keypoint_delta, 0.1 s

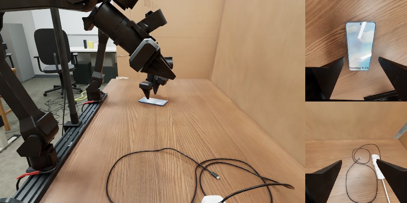R 37 95 430, 77 64 1, 1 1 -100, 86. L -5 351 966, -4 100 1, -45 -1 -89, 86. Camera 397, 0 38 93, 100 0 0

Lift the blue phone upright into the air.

L500500500501500500501500500
